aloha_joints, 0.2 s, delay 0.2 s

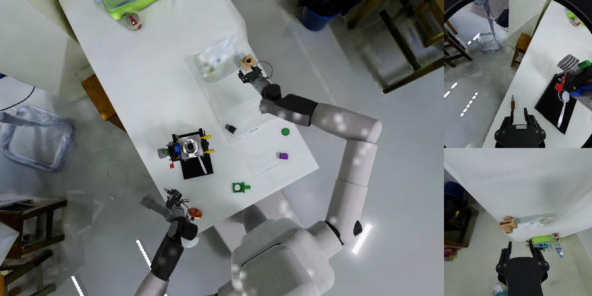R joints 97 48 -129 -78 -49 -7 29, 630 -334 120, 70 -9 -71, 20 98 7, 47. L joints -36 66 67 -129 -118 0 70, 364 231 82, 49 5 -87, 34 -93 15, 28. Camera 352 -34 1318, 5 -2 -100, -55 -84 -1
[-0.630, 1.157, 1.177, -2.256, -2.054, -0.007, 1.228, 0.40, 1.687, 0.832, -2.247, -1.362, -0.855, -0.124, 0.500, 0.67]

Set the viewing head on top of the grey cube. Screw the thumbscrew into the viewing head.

[-0.627, 1.077, 1.223, -2.239, -1.980, -0.031, 1.365, 0.39, 1.640, 0.831, -2.245, -1.284, -0.921, -0.155, 0.442, 0.67]
